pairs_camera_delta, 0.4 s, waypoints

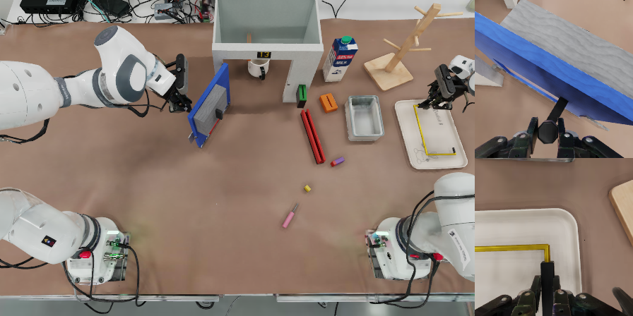R 767 -217 1136, -22 34 91, -5 -94 34, 16. L -171 -178 960, 41 31 86, 6 93 -37, 23. Camera 1043, -1 -35 -94

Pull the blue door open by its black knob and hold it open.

R: position x=-1 y=+0 z=+0 grip=-15 | L: position x=-16 y=-15 z=+4 rotation rx=+0.4 ry=-1.1 rz=+0.5 grip=-23
